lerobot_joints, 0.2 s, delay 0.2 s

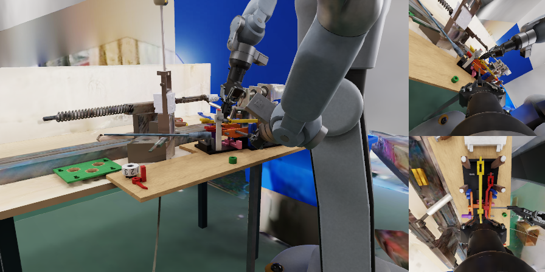R joints 32 60 -96 120 -66 26 -36, 329 6 109, 18 29 -94, -82 58 2, 9. L joints 88 -25 17 -113 -71 -19 16, 202 70 80, 53 -78 -35, -40 -59 71, 15. Camera -71 926 307, 44 -86 -25, -89 -45 0
{"right_j1.pos": 32.2, "right_j2.pos": 60.5, "right_j3.pos": -96.0, "right_j4.pos": 119.7, "right_j5.pos": -66.4, "right_j6.pos": 26.4, "right_j7.pos": -36.1, "right_grip.pos": 8, "left_j1.pos": 88.3, "left_j2.pos": -24.8, "left_j3.pos": 16.7, "left_j4.pos": -112.7, "left_j5.pos": -70.6, "left_j6.pos": -19.2, "left_j7.pos": 15.8, "left_grip.pos": 14}

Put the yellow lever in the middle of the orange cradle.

{"right_j1.pos": 30.5, "right_j2.pos": 60.9, "right_j3.pos": -96.9, "right_j4.pos": 118.1, "right_j5.pos": -68.2, "right_j6.pos": 25.7, "right_j7.pos": -35.3, "right_grip.pos": 0, "left_j1.pos": 88.3, "left_j2.pos": -24.8, "left_j3.pos": 16.7, "left_j4.pos": -112.7, "left_j5.pos": -70.6, "left_j6.pos": -19.2, "left_j7.pos": 15.8, "left_grip.pos": 0}
